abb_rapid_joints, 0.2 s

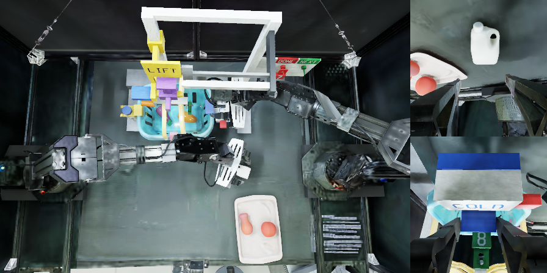R joints -36 1 26 44 32 -67, 196 -56 168, 2 68 -73, -100 0 -3, 43. L joints 6 40 -18 -27 40 -137, 1 -154 75, -25 -52 -82, 93 -37 -5, 59. Camera 1 -1 899, 14 -3 -99, 0 -100 3
T_ROB_R: MoveAbsJ [-36.0,1.2,25.6,44.0,32.3,-67.3], vmax, fine, tool0;
T_ROB_R: g_MoveTo 43.4;
T_ROB_L: MoveAbsJ [6.2,40.1,-17.9,-26.9,39.8,-136.9], vmax, fine, tool0;
T_ROB_L: g_MoveTo 58.7;

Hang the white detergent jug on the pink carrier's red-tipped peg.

T_ROB_R: g_MoveTo 0.0;
T_ROB_L: MoveAbsJ [6.7,40.5,-18.2,-26.7,39.9,-137.2], vmax, fine, tool0;
T_ROB_L: g_MoveTo 59.7;
